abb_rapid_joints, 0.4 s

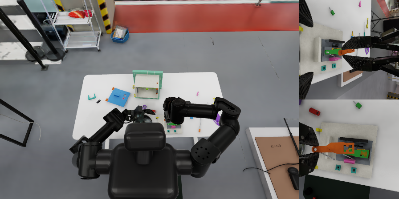R joints -78 -48 92 -130 165 -71 -58, 356 -131 110, -3 10 -99, -99 -16 1, 14. L joints -17 32 -42 -103 12 20 -50, 360 -68 71, 2 -89 -45, -100 -3 3, 88. Camera -122 -30 1256, 49 1 -87, 1 -100 -1
T_ROB_R: MoveAbsJ [-78.5,-47.8,92.0,-130.1,165.0,-71.1,-57.9], vmax, fine, tool0;
T_ROB_R: g_MoveTo 13.8;
T_ROB_L: MoveAbsJ [-17.5,32.4,-41.9,-103.3,12.2,19.9,-49.9], vmax, fine, tool0;
T_ROB_L: g_MoveTo 87.7;

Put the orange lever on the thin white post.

T_ROB_R: MoveAbsJ [-83.1,-43.5,101.7,-128.0,162.6,-73.3,-52.0], vmax, fine, tool0;
T_ROB_R: g_MoveTo 0.0;
T_ROB_L: MoveAbsJ [-18.6,30.8,-43.9,-103.1,10.1,21.8,-48.7], vmax, fine, tool0;
T_ROB_L: g_MoveTo 88.0;
